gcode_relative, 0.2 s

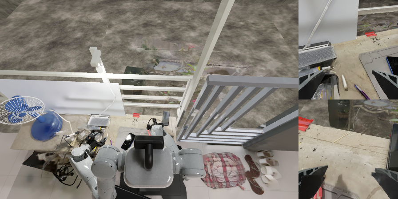R 393 -32 52, 57 10 -81, 17 -99 0, 78. L 257 399 142, 76 -32 -57, -37 -93 3, 79. Camera -112 -11 1338, 52 2 -86, 3 -100 -1

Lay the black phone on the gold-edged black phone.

T1 G91 G1 X51.1 Y-65.6 Z-18.1 A-0.9 B3.0 C-9.6 S78.5
